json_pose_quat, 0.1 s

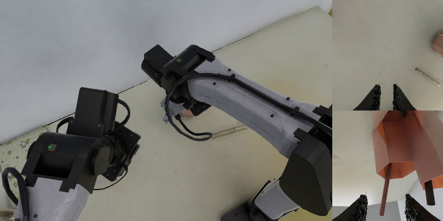R 328 -234 141, 17 -54 -83, 99 7 15, 40. L 268 6 175, 16 -32 -94, 46 -81 35, 15. Camera 104 -2 700, 37 -19 -91, -46 -89 0
{"right": {"position": [0.328, -0.234, 0.141], "rotation": [0.259, 0.668, 0.684, -0.140], "gripper": 0.040}, "left": {"position": [0.268, 0.006, 0.175], "rotation": [0.176, 0.952, 0.249, 0.036], "gripper": 0.015}}

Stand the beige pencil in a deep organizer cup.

{"right": {"position": [0.287, -0.223, 0.117], "rotation": [0.154, 0.715, 0.675, -0.097], "gripper": 0.043}}
